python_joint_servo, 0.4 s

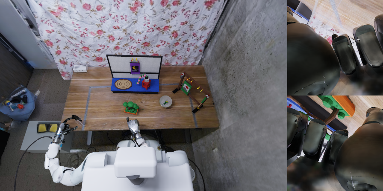R joints -73 -27 -60 -124 -107 -42 17, 356 77 98, 49 29 -82, -84 -9 -53, 48, tips -3 -142 241, -1 -202 242, 9 -149 145, 31 -152 139, 49 -153 126. L joints 83 48 -15 -43 -23 -61 -23, 354 555 78, 48 -78 -41, 82 56 -11, 82, tips -43 126 229, -44 223 226, -17 159 128, 3 162 122, 21 171 111. Camera -80 -21 1379, 48 -2 -88, -2 -100 1
right.servo_j([-1.275, -0.470, -1.053, -2.164, -1.869, -0.725, 0.304])
right.gripper.move(0.048)
right.move_thumb(-0.003, -0.142, 0.241)
right.move_index(-0.001, -0.202, 0.242)
right.move_middle(0.009, -0.149, 0.145)
right.move_ring(0.031, -0.152, 0.139)
right.move_little(0.049, -0.153, 0.126)
left.servo_j([1.441, 0.840, -0.264, -0.758, -0.404, -1.065, -0.405])
left.gripper.move(0.082)
left.move_thumb(-0.043, 0.126, 0.229)
left.move_index(-0.044, 0.223, 0.226)
left.move_middle(-0.017, 0.159, 0.128)
left.move_ring(0.003, 0.162, 0.122)
left.move_little(0.021, 0.171, 0.111)

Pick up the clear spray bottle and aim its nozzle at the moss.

right.gripper.move(0.051)
right.move_thumb(-0.002, -0.143, 0.241)
right.move_index(-0.001, -0.201, 0.242)
left.servo_j([1.413, 0.835, -0.259, -0.732, -0.409, -1.074, -0.423])
left.gripper.move(0.085)
left.move_middle(-0.017, 0.158, 0.128)
